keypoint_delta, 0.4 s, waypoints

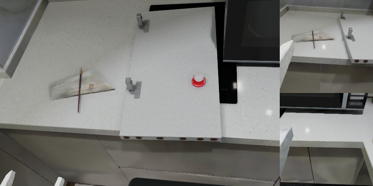R 353 513 76, 16 1 99, 99 4 -17, 101. L -300 497 166, 18 -3 98, 98 0 -18, 101. Camera 696, -16 81 56, 98 19 0

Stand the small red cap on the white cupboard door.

R501483514486542493488538505 L501492512497525502496527497
